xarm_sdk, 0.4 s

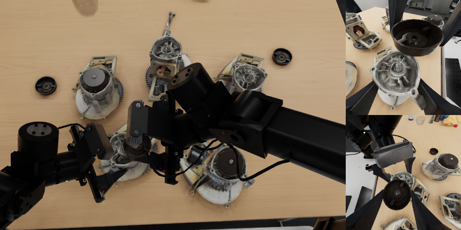R 198 53 163, 1 74 -67, 100 -3 -2, 54. L 203 108 88, 34 -79 -52, -92 -40 1, 68. Camera 10 6 709, 42 -3 -91, -4 -100 1
right.set_servo_cartesian([198.2, 53.2, 163.3, -178.5, -48.1, 87.1])
right.set_gripper_position(521)
left.set_servo_cartesian([202.8, 108.3, 87.6, 178.6, -58.8, -65.0])
left.set_gripper_position(658)

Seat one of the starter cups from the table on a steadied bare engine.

right.set_servo_cartesian([204.8, 87.4, 160.3, -180.3, -48.8, 88.5])
right.set_gripper_position(122)
left.set_servo_cartesian([202.7, 108.1, 87.6, 178.5, -58.9, -64.9])
left.set_gripper_position(509)
